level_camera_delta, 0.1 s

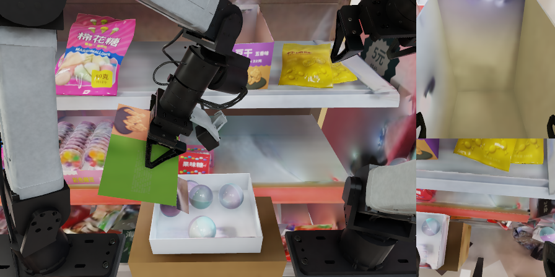R 253 160 443, -9 81 58, 99 0 15, 97. L -101 324 408, -51 86 -7, 12 -2 -99, 94. Camera 306, 0 60 80, 100 0 0

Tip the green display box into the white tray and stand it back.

R500500500500500500501 L504499497500500500494
